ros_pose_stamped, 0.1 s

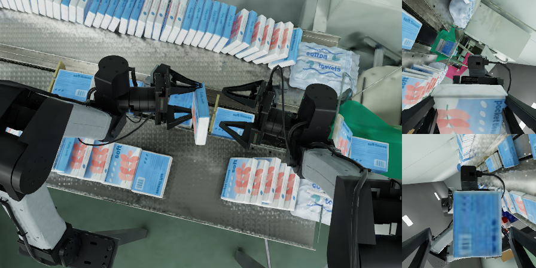R 358 -26 261, 11 98 -14, -43 -8 -90, 97. L 373 52 231, 28 -95 -17, 48 -1 88, 77. Camera 119 -24 901, 26 6 -96, 23 -97 0
right_pose: {position: {x: 0.3583, y: -0.0261, z: 0.2607}, orientation: {x: -0.728, y: 0.202, z: 0.106, w: 0.646}}
right_gripper: {position: 0.0974}
left_pose: {position: {x: 0.3727, y: 0.0516, z: 0.2308}, orientation: {x: 0.708, y: 0.286, z: -0.061, w: 0.643}}
left_gripper: {position: 0.0775}

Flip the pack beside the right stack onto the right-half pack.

right_pose: {position: {x: 0.3525, y: -0.0216, z: 0.2623}, orientation: {x: -0.716, y: 0.196, z: 0.120, w: 0.659}}
right_gripper: {position: 0.0982}
left_pose: {position: {x: 0.3739, y: 0.0520, z: 0.2453}, orientation: {x: 0.689, y: 0.264, z: -0.062, w: 0.672}}
left_gripper: {position: 0.0666}
